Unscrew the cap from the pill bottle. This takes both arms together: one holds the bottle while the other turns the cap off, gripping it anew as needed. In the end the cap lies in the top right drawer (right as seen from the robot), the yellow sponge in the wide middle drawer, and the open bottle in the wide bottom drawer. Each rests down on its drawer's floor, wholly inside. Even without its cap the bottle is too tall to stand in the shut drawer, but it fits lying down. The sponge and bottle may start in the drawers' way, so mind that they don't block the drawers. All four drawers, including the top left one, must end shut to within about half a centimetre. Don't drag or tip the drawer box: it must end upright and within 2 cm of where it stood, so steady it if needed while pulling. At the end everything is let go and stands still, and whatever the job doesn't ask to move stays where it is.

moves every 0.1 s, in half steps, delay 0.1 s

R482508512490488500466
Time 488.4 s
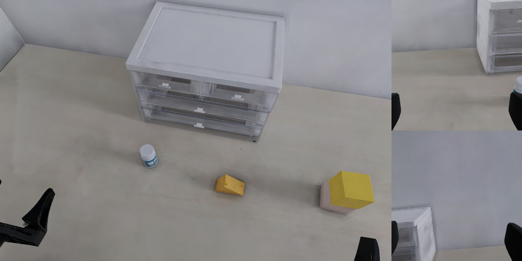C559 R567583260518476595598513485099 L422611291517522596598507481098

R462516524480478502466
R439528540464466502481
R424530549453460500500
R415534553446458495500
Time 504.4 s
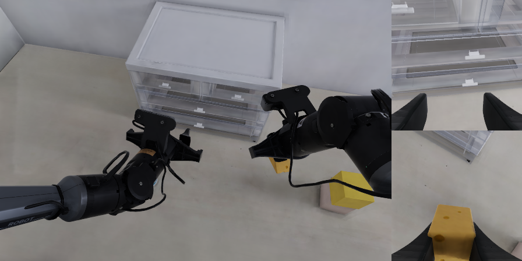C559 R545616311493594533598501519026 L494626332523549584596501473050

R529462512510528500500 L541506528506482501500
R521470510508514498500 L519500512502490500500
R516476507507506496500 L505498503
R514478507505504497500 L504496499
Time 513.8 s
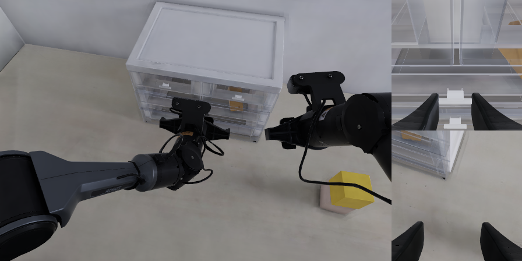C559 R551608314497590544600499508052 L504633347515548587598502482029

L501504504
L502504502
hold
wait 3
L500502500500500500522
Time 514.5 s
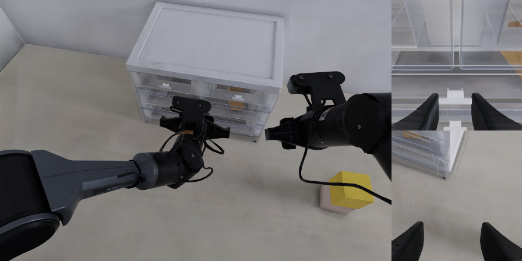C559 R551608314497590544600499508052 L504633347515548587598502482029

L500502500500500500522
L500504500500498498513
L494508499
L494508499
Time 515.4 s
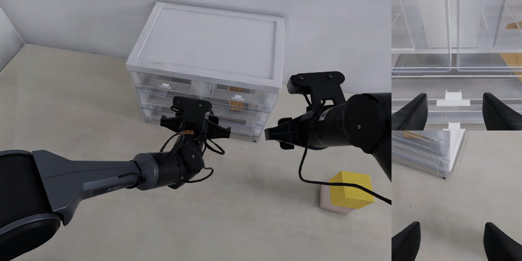C559 R550608313497590544600499509061 L504633347515547587598503482049

R381526488489468498500 L413468447503514505500
R368530485487466499500 L388472462505518503500
R366530485489466496500 L378478475502518502500
R366528485489466496500 L375482479500516498500
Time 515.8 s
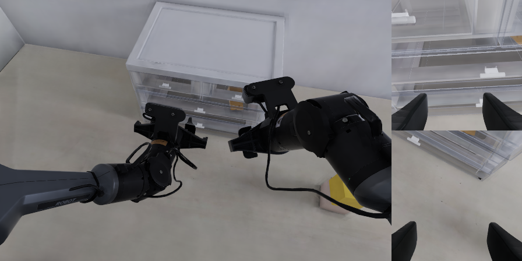C559 R531612311489591539596500527065 L488628340518546587597506477049

R368528485491466496500 L375484479499514496500
R368528487491468496500 L375484477497510495500
R368528485493468495500 L377486477497506495500
R368528485495470495500 L376486475497500495500
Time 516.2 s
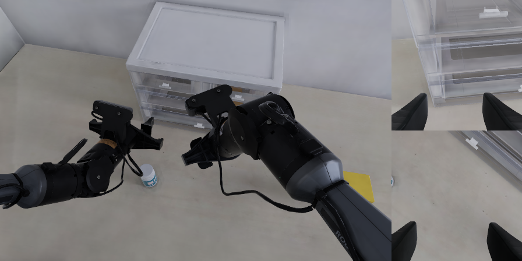C559 R509616309483593532589500546065 L466625338523546586596504472049

R368530485495472497500 L374488475495496495500
R370530485497474497500 L374490475495492497500
R374528486499474496500 L377492477495490497500
R395524487500480498500 L397494477496490499500
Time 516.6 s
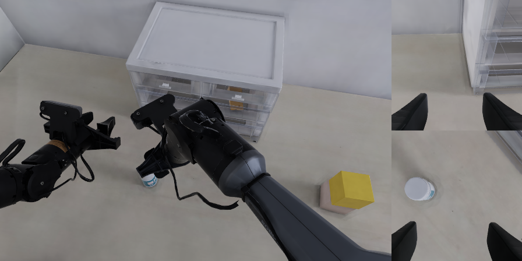C559 R484621307478594527579501562065 L441622335519546587598501478049

R416520489500484498500 L416496479496490501500
R451514492499492496500 L454500483
R479508498 L481504488
R496504499 L496504491
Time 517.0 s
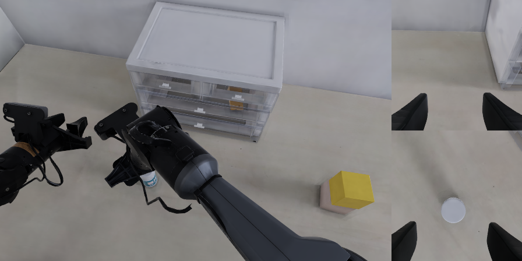C559 R474624305475594525574501567065 L430621334515547587598501482049

L500504490
L502504489
L500504490
L500504492
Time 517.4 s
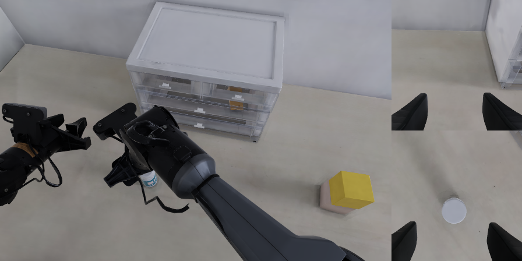C559 R474624305476594525574501567065 L430621333515547587598501482049

L501502496
hold
hold
hold
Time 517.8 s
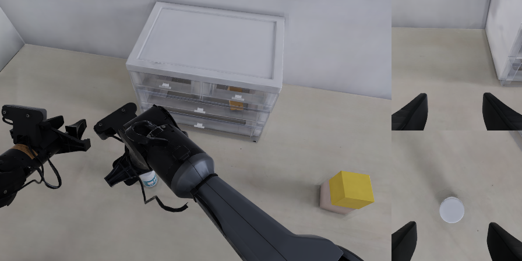C559 R474624306477594525574500567065 L430621333515548587598501482049

R495528505500498500493
R491554508500498500493
R488582513
R487598515
R488590513
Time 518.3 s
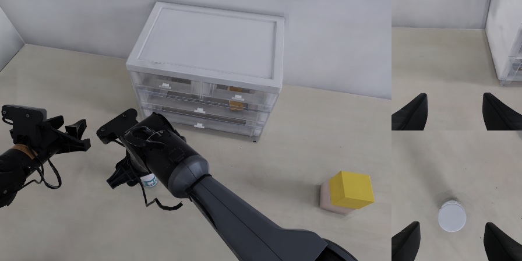C559 R473632307477594525574500567059 L430621333515548587598501482049

R490574510
R493542506
R497518503
R498506500
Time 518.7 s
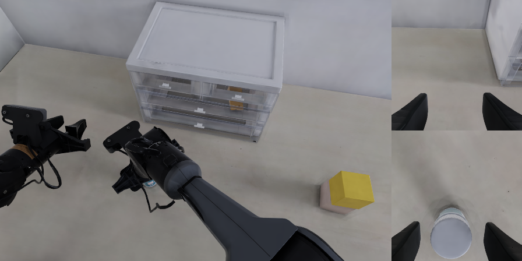C559 R471643308478594525574500567059 L430621333515548587598501482049

hold
hold
hold
hold
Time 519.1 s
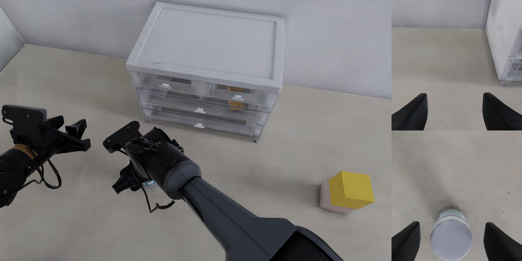C559 R471643309477594525574500567059 L430621333515548587598501482049

hold
hold
hold
hold
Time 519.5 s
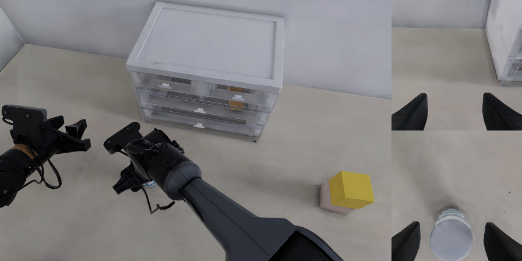C559 R471644308477594525574500567059 L430621333515548587598501482049

hold
R500498500500500502460
R500498500500502502460
R500498500500502502460
R500498500500500500466
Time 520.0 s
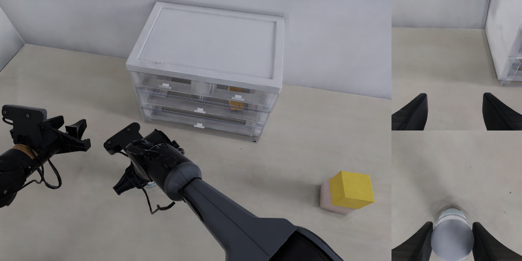C559 R471644308477594525574500567035 L430621333515548587598501482049

R500496500500500500466
R500496500500502500466
R505468495
R510440490
R526412486495516505490
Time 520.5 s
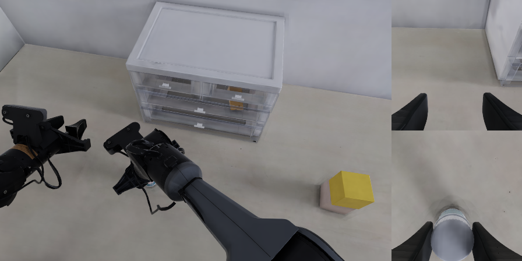C559 R472641308477594525574500567035 L430621333515548587598501482049

R540398485492532510490
R551420489485550517490
R560448495482564520490
R565474498478570521490
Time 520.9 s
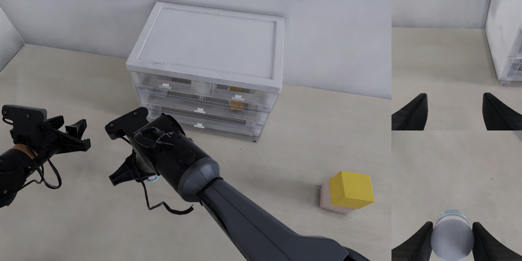C559 R477627306476593526584507554035 L430621333515548587598501482049

R565486498476572521490
R563484499476572523490
R561480499479572525490
R559478500481572525490
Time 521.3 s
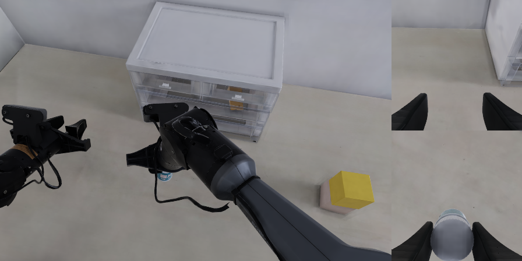C559 R488623305475594525597523511035 L430621333515548587598501482049

R558478502481572525490
R556478504483572526490
R556480504483572526490
R556480503483572528490 L525508501498504500500
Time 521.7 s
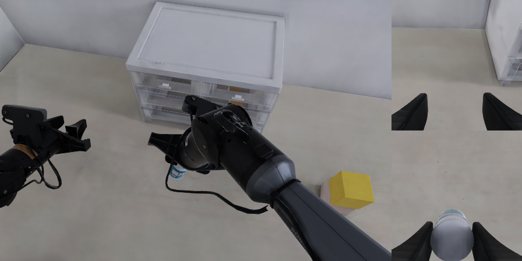C559 R496620305474593526591532475035 L430621333515548587598501482049

R556480503483572528490 L550516504496508499500
R556478504483572528490 L584526509494512501500
R556478504483572528490 L603534515494512501500
R556478504485570528490 L614538517495510503500
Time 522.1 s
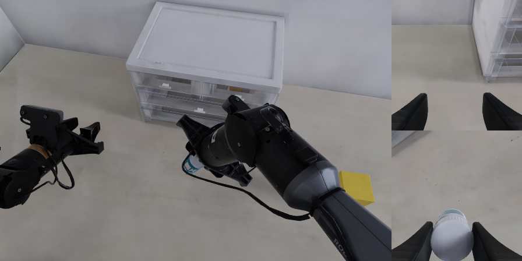C559 R505616305472592529568540439035 L440624333521550584597500476049

R556480503486570530490 L616538518495506505500
R556480503486570530490 L616538518495504507500
R554480505486572530490 L616540518495500507500
R556480504486572532490 L616540518497496507500
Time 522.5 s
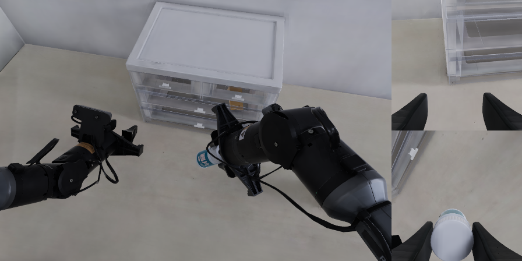C559 R514612306471590533533542416035 L461630335524554581595502470049

R556480504486570532490 L616542516497494507500
R556482503486570532490 L616542516497490507500
R554482503486568532490 L614542517495488505500
R546484503490560529490 L614544515494484501500
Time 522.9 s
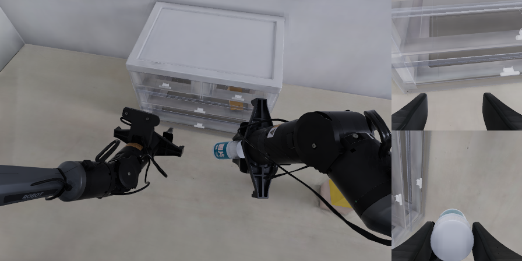C559 R523609306471588538491538408035 L482637337522556580596504471049

R537486502491550524490 L612544515494482499500
R523492503495530515490 L588548528494484499500
R513498503498516509490 L564554542494488499500
R504500501499506504490 L532550546496492501500
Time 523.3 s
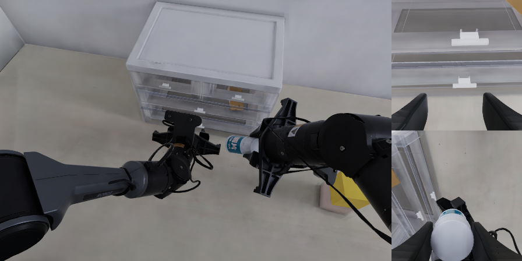C559 R528606307472586542465532412035 L501644341516558580598502478049

L512544547498494500500
L499530533
R502500502 L496518521
L496510511
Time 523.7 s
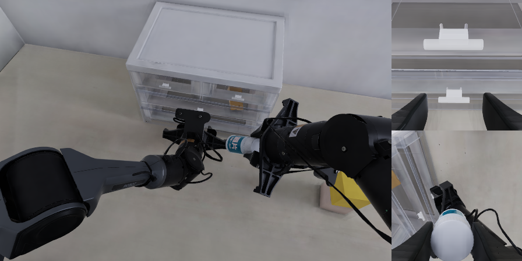C559 R528606307471586542464531412035 L504650346514559580598502482049

L497508507
L499508504
L499508504
L499506504
L498504502
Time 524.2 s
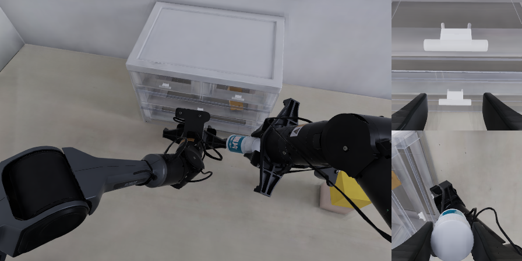C559 R529606307471586542463531412035 L504650347514559580598502482049

hold
hold
hold
hold
L500500500500500502472
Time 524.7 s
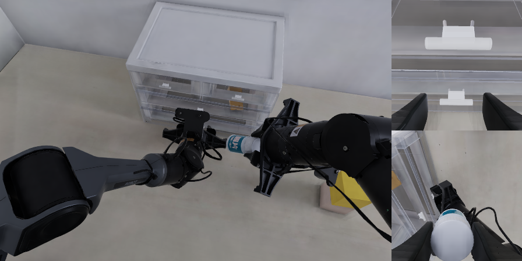C559 R529606307471586542463531412035 L504651347514559579598502482049

L500500500500500502472
L500500500500500500485
L498500500500500500494
L498500500500500500494
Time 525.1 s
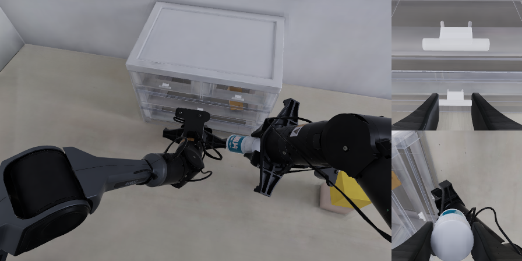C559 R529606307471586542463531412035 L504651347514559580598502482028

L498500500500500500494
L496500482500500500504
L492502463
L484502432
L478502405
L474502389
L473500381
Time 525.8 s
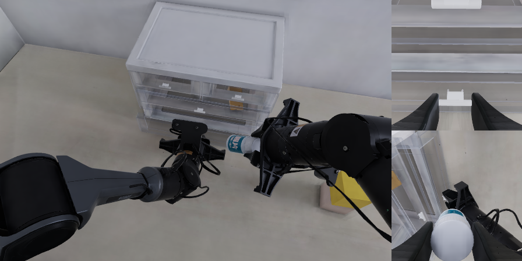C559 R529606307471586542463531412035 L502651337514559579598502481028

L473500383
L474500387
L479498408
L482498426
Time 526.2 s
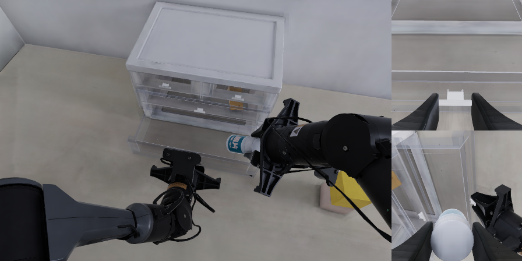C559 R529606307471586542463531412035 L498651319514559580598502481028

L489496455
L493496475
L496496489500500502520
L496496493500500502520
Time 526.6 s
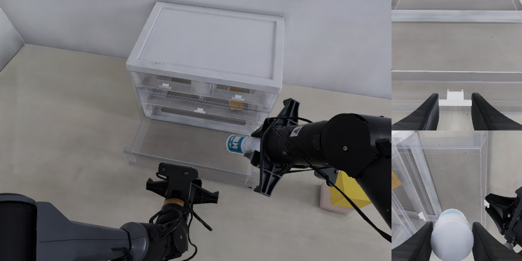C559 R529606307471586542463531412035 L497651313514559580598502481032

L496496493500500500512
L497494495
L496496499
hold
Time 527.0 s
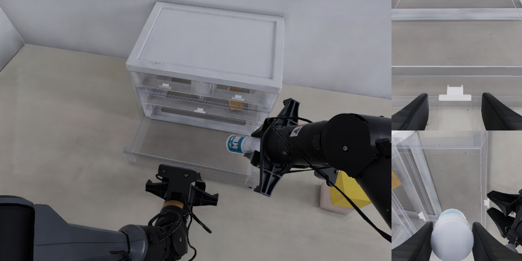C559 R529606307471586542463531412035 L496650311514559579598503481047

hold
L495478485500506500500
L491458469500512500500
L490432463495532503500
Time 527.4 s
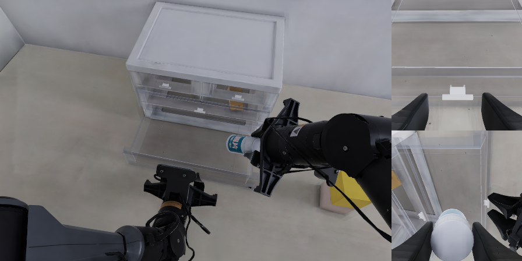C559 R529606307471586542463531412035 L495647310516558580598502479047

L493416467489550506500
L492420471498562511522
L493428477511566514522
R478500492500494500490 L493446477526564515511
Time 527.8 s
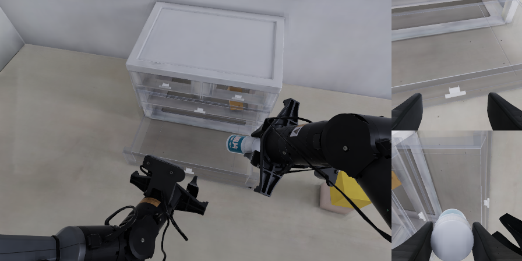C559 R529606307471586542463531412035 L494634305532561572590503457063

R454502485500486500490 L493456477534562517500
R422502471500476500490 L493462475540560514500
R400502460500468500490 L491460475541558510500
R391502449498466500490 L490458473540556506500
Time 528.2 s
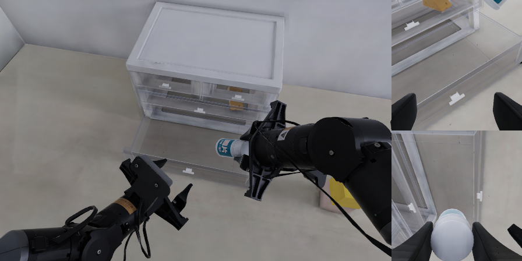C559 R521606304468586540470531410035 L492626301552551568570521431069

R392502445500466500490 L489454476542554503500
R412502449500470500490 L488450474541552502500
R430502458500476500490 L486450474541550502500
R460500474500486500490 L488452472539548502500
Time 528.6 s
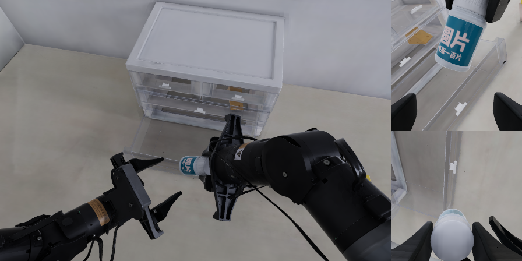C559 R504607296461586533487530406035 L489619297571538560546539420069

R481500486500492500490 L488454472538546504500
R493500495 L489462476530538506500
R495500497 L491472477526532505500
R495500497 L495486487515520503500
